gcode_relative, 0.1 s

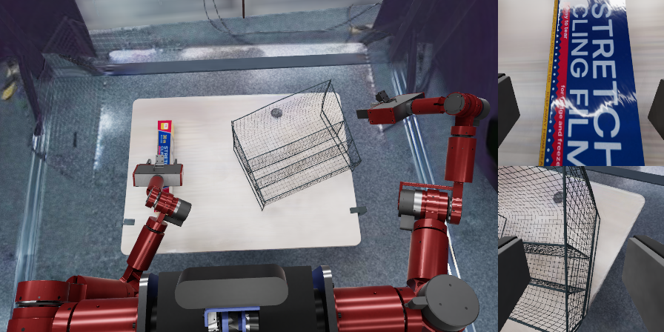R 579 -412 245, 39 52 -76, 49 -82 -31, 55. L 510 257 53, 67 8 -74, 0 -99 -11, 78. Camera 6 -28 1291, 36 -1 -93, -4 -100 -1

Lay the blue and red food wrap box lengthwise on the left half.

T1 G91 G1 X0.0 Y0.0 Z0.0 A0.0 B0.0 C0.0 S54.2
T2 G91 G1 X-1.3 Y1.7 Z19.3
